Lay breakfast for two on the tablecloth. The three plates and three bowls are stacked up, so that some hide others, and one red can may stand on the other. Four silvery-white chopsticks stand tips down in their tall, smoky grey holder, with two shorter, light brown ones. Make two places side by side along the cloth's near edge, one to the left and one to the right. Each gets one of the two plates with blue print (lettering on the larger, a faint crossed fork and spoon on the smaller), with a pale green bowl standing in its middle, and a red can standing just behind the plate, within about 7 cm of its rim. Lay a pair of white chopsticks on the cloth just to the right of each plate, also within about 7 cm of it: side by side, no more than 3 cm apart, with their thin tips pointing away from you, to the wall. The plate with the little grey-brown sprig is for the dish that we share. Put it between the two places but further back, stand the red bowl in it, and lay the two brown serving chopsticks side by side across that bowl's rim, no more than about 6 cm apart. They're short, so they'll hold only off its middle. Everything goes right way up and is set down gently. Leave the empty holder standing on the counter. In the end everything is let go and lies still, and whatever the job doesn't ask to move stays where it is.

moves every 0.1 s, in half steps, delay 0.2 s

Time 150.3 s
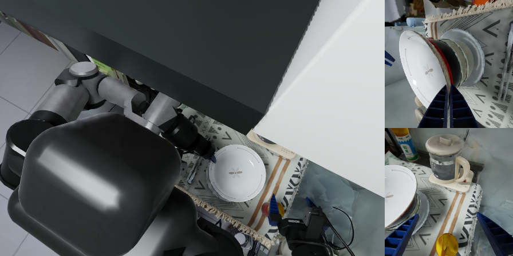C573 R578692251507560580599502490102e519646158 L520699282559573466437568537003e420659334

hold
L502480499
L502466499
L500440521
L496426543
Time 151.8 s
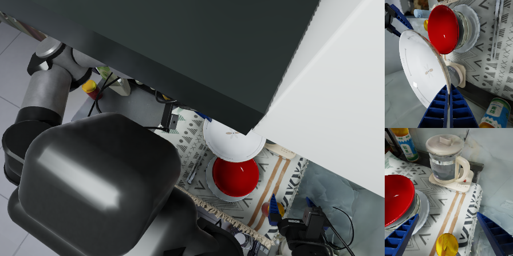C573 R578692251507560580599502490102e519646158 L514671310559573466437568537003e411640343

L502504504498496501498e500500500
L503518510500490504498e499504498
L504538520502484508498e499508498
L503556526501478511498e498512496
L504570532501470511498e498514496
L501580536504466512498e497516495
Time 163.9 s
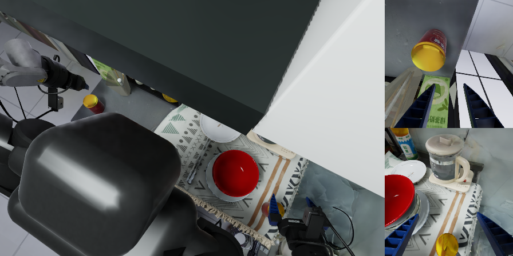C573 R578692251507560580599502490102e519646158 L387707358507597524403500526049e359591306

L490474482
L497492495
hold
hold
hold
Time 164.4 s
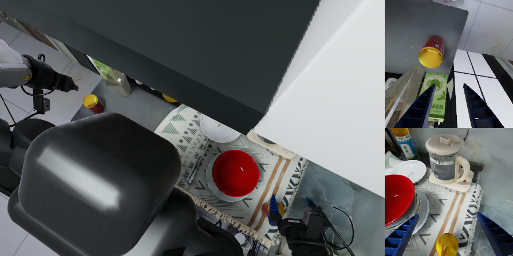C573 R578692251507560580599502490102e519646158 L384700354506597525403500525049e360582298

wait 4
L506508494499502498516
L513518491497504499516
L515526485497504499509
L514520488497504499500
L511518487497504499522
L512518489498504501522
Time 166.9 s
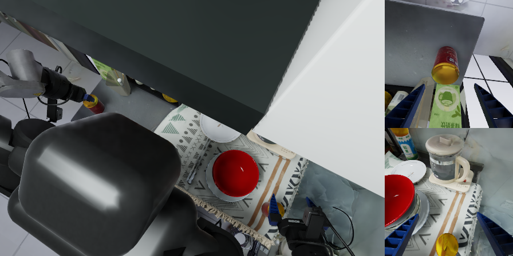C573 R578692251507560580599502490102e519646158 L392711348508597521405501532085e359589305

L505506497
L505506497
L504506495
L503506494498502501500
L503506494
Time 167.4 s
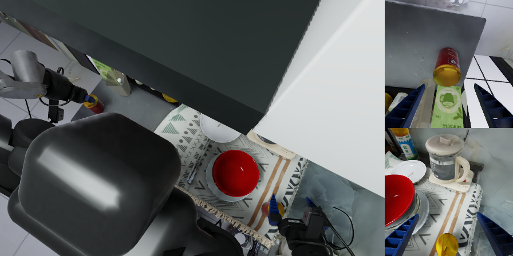C573 R578692251507560580599502490102e519646158 L393712347507598520406500533085e359590306

L504506495
L505506497
L504506495
L503506496
L503504496
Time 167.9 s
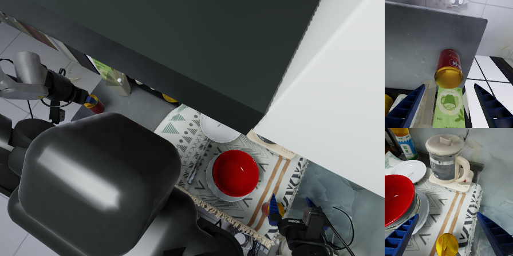C573 R578692251507560580599502490102e519646158 L393713347507598520406500534085e359591306

hold
hold
hold
L501514497499502498500
L499526498
L496532497
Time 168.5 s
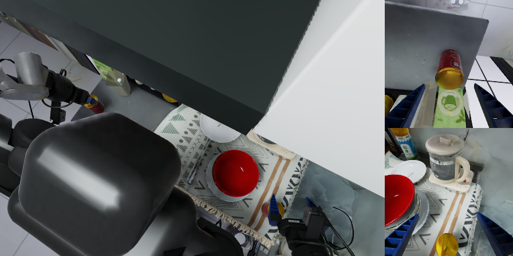C573 R578692251507560580599502490102e519646158 L394715347508598520406501535085e358593308

L497526499
L498526501
L500528504
L500530504
L500528504
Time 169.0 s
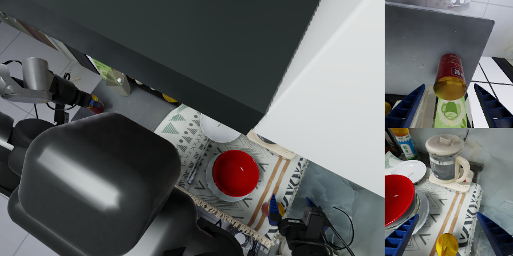C573 R578692251507560580599502490102e519646158 L394721347508598520406501535085e358597311

L497524504
L499522503
L496514502498500501463
L497506499498500501463
L496502502499500503475
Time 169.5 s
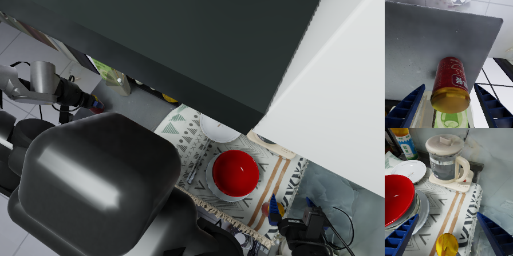C573 R578692251507560580599502490102e519646158 L394726348508598519406501535073e358602314

L500502500500500500491
L500502500500500500491
L497502499500500500491
L497488499
L497474499
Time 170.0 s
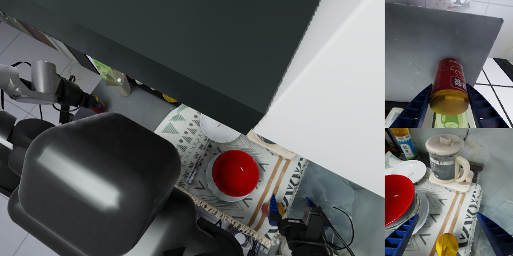C573 R578692251507560580599502490102e519646158 L394726348508598519406501535058e358601313

L499446503
L503426505
L502430508
L501442506
L502468504
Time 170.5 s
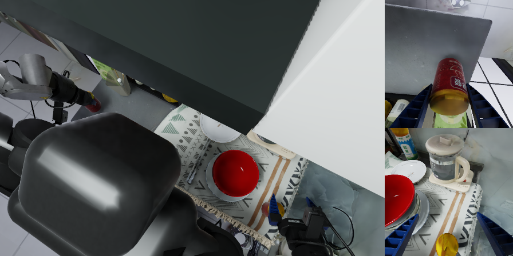C573 R578692251507560580599502490102e519646158 L394714347508598518406501535058e358594309

L503488505
L502498504
hold
hold
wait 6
L512502496497500499490e500506504
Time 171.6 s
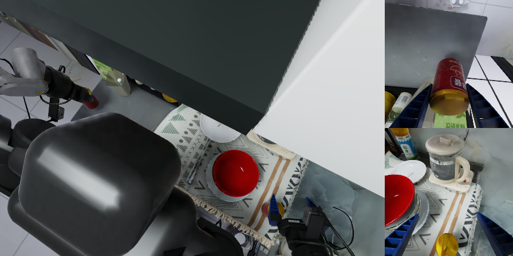C573 R578692251507560580599502490102e519646158 L394710348508598519406501535058e359592307

L541510487494498497490e497522515
L578520476489498492490e496544534
L613522461485500490490e502560549
L632516454485502490490e513570561
L644506452488506491490e527572572
L640494452492510493490e543570575
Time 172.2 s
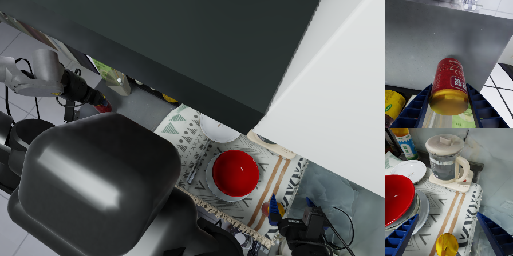C573 R578692251507560580599502490102e519646158 L414714341512599510406509532058e361601315

L627484454496512497490e558560573
L611476461502510499490e567548569
L590474469505510502490e567534557
L566478476505510502490e557522542
L540486485504508500490e536512524
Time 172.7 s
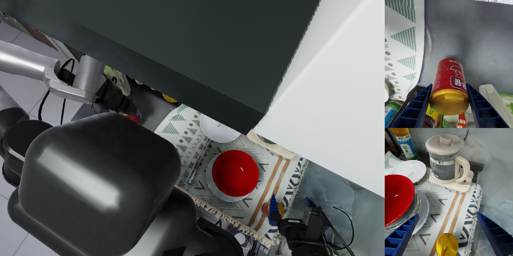C573 R578692251507560580599502490102e519646158 L445710331514599507408510537058e372615331

L514494492e514504509
hold
hold
hold
hold
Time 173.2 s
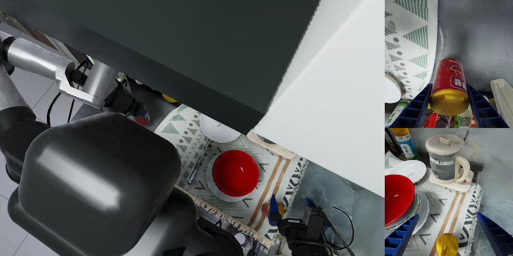C573 R578692251507560580599502490102e519646158 L448709329514599508409510540058e380618336

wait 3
L508504502e507504505
L529510507e526512515
L558518514499500498490e554520528
L584524516499502498490e581524536
L602528516500504500490e604524537
L611530513501508502490e624520531
L613530512506508503490e633512519
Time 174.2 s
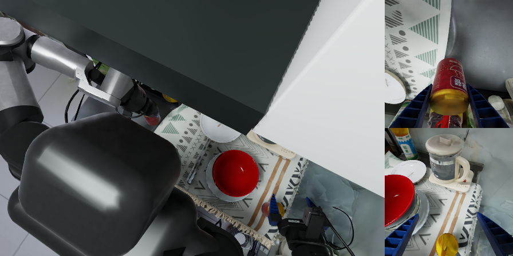C573 R578692251507560580599502490102e519646158 L464714332515599507409510541058e395621341

L609526509510508506490e637506505
L601522507513510507490e630498493
L587516505515508506490e612494485
L566510505514506504490e584494482
L539504504508504502490e550494487
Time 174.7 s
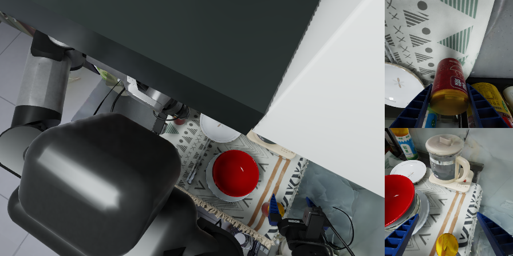C573 R578692251507560580599502490102e519646158 L490720334511598514413503548058e423624344

L515500506e518496495
L502500504
hold
hold
hold
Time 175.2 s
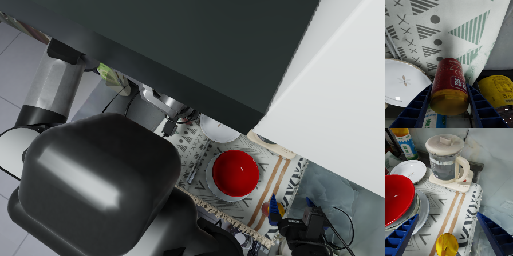C573 R578692251507560580599502490102e519646158 L495721334510598518414500550058e433623342

L499512503
L499524503
L499520503
L500512500
L501510502
L500512500
L498510501
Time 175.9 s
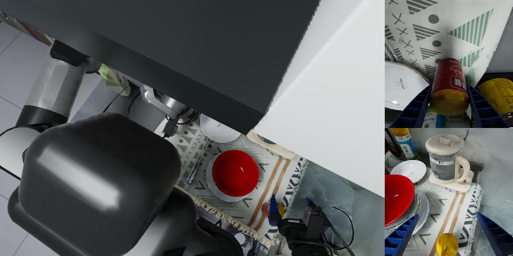C573 R578692251507560580599502490102e519646158 L495725334510598518413500550058e433625341

L500506500502498499519
L500502500502498499519
L497502499500500500513
L497502499
L497502499
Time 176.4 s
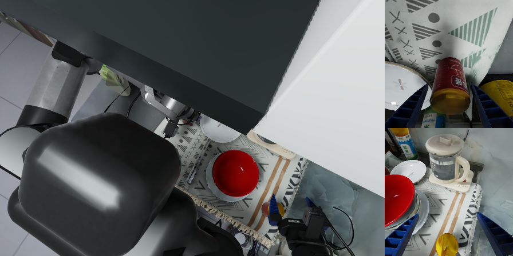C573 R578692251507560580599502490102e519646158 L496725334511598519413500549075e433626341

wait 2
L495480496
L493458492
L489438497
L479432502
L449430519500500500487
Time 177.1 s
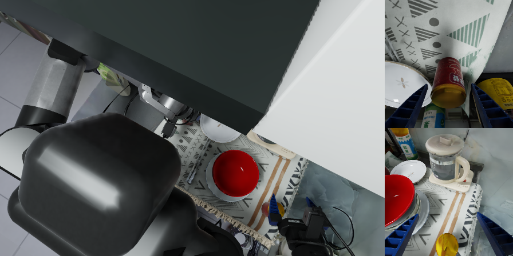C573 R578692251507560580599502490102e519646158 L493719333510598518413500549075e429621342

L424430532500502500487
L412430539502500499482
L413430536502500499488
L414430538502500499483
L412428539502498499488
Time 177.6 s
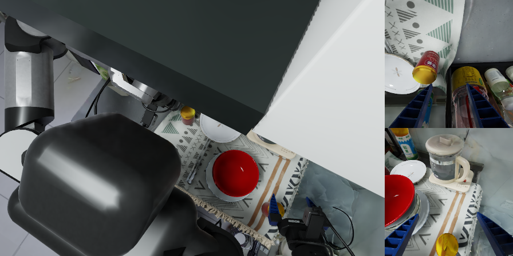C573 R578692251507560580599502490102e519646158 L475702340510598518414500550053e409609342

L414430538502498499483
L416432538501498497488
L435446531501498497488
L451458522502498499494
L476478511
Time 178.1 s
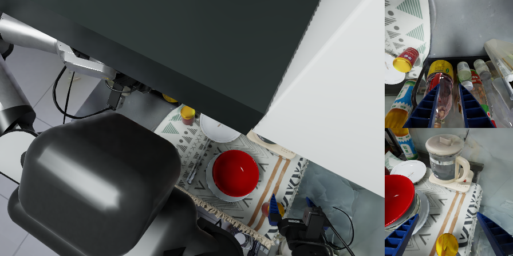C573 R578692251507560580599502490102e519646158 L453686349510598518413500550029e385601335

L494492506
hold
hold
R494498506498494496500e507496501
R477490517493474488500e527484499
R451482531488448477500e553468501
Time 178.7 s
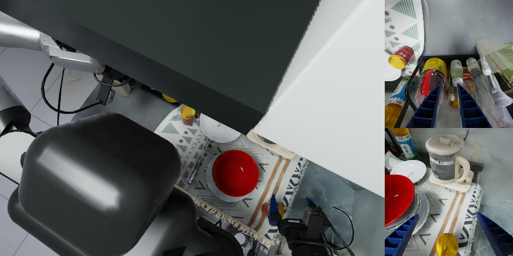C573 R576692252505560580600499494102e523644158 L450683350510598518413500550027e379600332

R428474539483428468500e575454505
R409476538482412462500e589442513
R395480525481398460500e596432523
R390488503479394461500e598426534
R396494484481394465500e589424543
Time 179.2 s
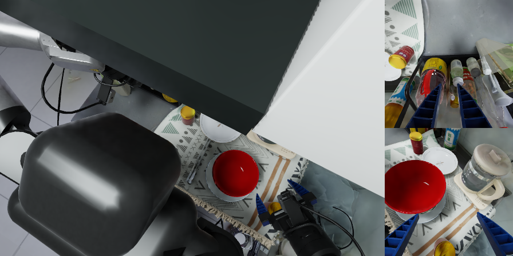C573 R558688259476573564579477556102e537634161 L450683350510598519413500550027e379600332

R408498468481400474500e579428548
R427500458482414480500e565438549
R448500462487434484500e545452542
R471500475493460490500e525472525
R487500489496484497500e511488512
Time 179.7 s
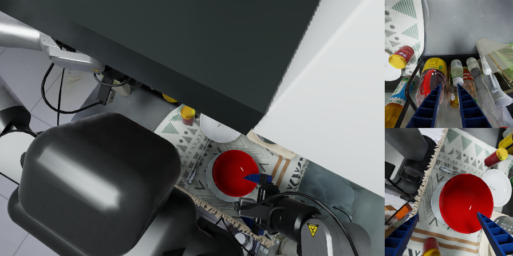C573 R536687251458588522505478598102e555619170 L450683350510598519413500550027e379600332

R496500497
hold
hold
hold
R500508500500498500484
R501516502500498500484
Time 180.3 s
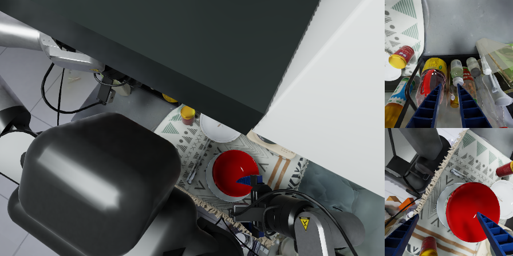C573 R536687250458589519500479598102e557616172 L450683350510598519413500550027e379600332

R501520502500500500474
R501520502500500500482
R502520499500500500474e504478507
R502522499500500500483e505476509
R501524497497502499474
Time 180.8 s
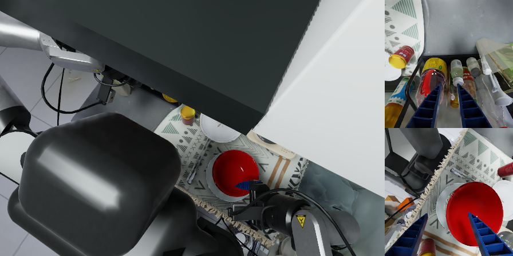C573 R536691251458588520499478598063e558615173 L450683350510598519413500550027e379600332

R502524499497500499482
R500526500498500501479
R501528502500500500487
R501526502500500500493
R502526504
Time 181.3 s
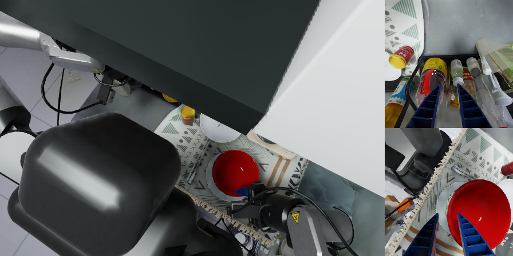C573 R536698252458589519500479598026e560612176 L450683350510598519413500550027e379600332

R503528505
R500530504
R499522503
R501518502
R502518504
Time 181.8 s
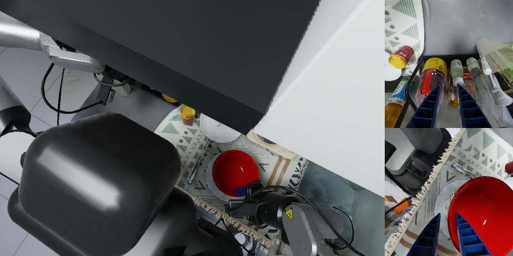C573 R535704253457588519500479598026e563610180 L450683350510598519413500550027e379600332

R503512501499500498474
R503504501499500498474
R501500502500500500487
hold
hold
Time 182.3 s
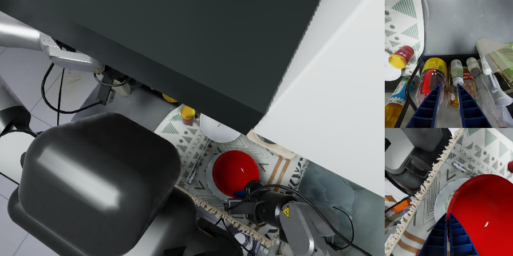C573 R536706253458589519500479598003e564609182 L450683350510598519413500550027e379600332

hold
R501486497
R501472497
R500444504
R499424507
R494416540
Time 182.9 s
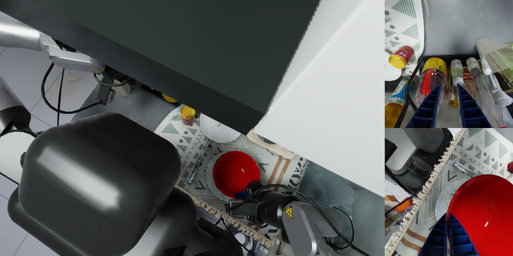C573 R535699252457589517500481598002e564608182 L450683350510598519413500550027e379600332

R490418567
R486426583504496495498
R487434589
R485438590
R486440587
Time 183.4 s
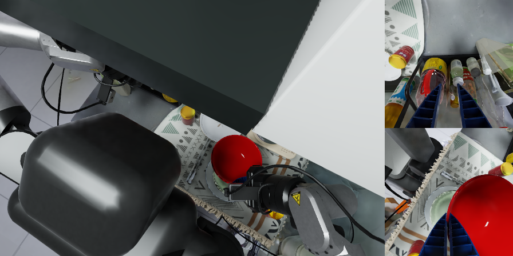C573 R532682266457589518500480598003e566603189 L450683350510598519413500550027e379600332

R490452569
R493464554
R497480529
R500490513
R500496504
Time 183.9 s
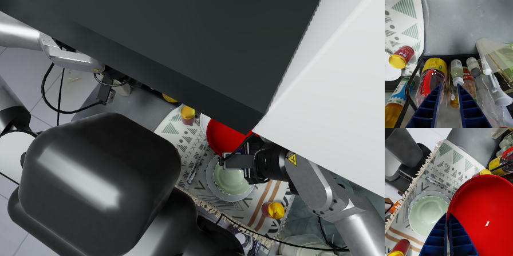C573 R529672281458589518499480598003e569591205 L450683350510598519413500550027e379600332

R500496504
R500496504
R499496503
hold
hold
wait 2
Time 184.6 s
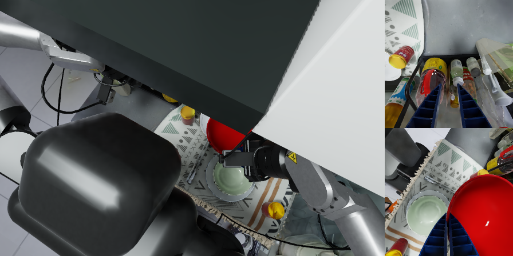C573 R529671281458589519499479598003e569590207 L450683350510598519413500550027e379600332

R503504505e500498509
R512514518498500501498e501490527
R526530536496498500498e503484555
R535550552496496500498e504488582
R535570565496494500498e506500604
R531592570496492500498e506518617
R519610574498490501498e505540622
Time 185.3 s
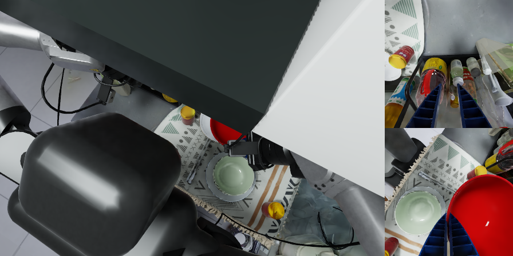C573 R535680292457589516496480598003e569590220 L450683350510598519413500550027e379600332

R505624568499490503498e502562617
R490626558499490503498e497576604
R481618544500492504498e493578583
R476594531503494505498e491568559
R484562516e493544533
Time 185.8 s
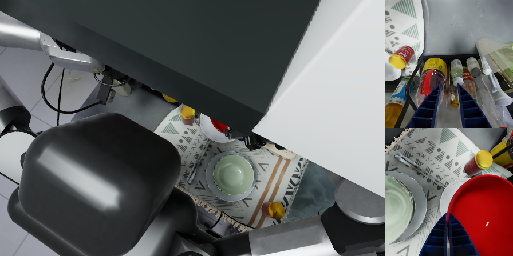C573 R535708309454588514487478597003e569600245 L450683350510598519413500550027e379600332

R493526504e497520515
R498506501
hold
hold
hold
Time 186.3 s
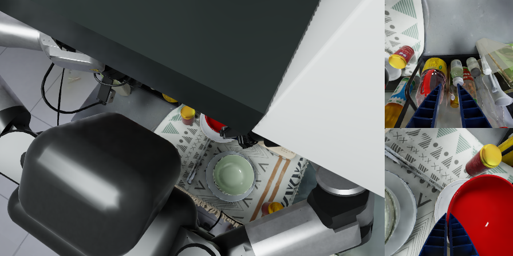C573 R533715311453587514486477596003e568608252 L450683350510598519413500550027e379600332

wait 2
R499514498500498500498
R499526498
R499532498
R500524500
R500522500
R500526500500498500498
R499522498
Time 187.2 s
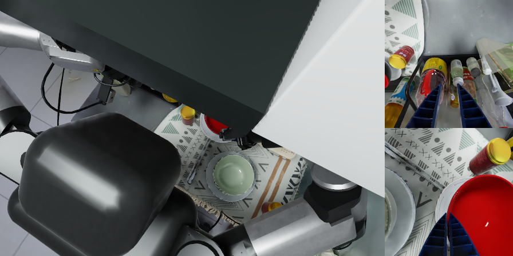C573 R533721311453587514485477596003e568612253 L450683350510598519413500550027e379600332

R499514498
R498510501
R498506501500500500520
R498502501500500500520
R500500500500500500515
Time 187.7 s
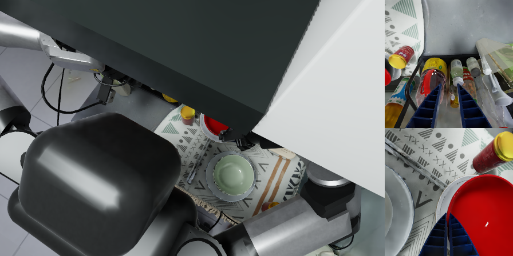C573 R533725311453587513484477596013e568615254 L450683350510598519413500550027e379600332

hold
hold
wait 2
R502480495
R503458489
R496434475
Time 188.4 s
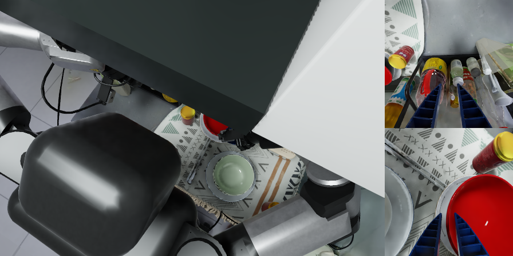C573 R533724311452587513485477596021e568612252 L450683350510598519413500550027e379600332

R486422462
R476412452
R471410447
R474426457
R480444468
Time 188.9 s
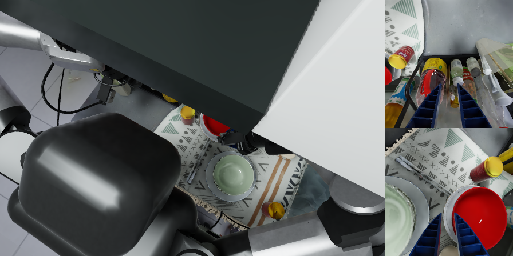C573 R529704302453587513485478596021e570600244 L450683350510598519413500550027e379600332

R490472482
R496490493
R500500496
hold
hold
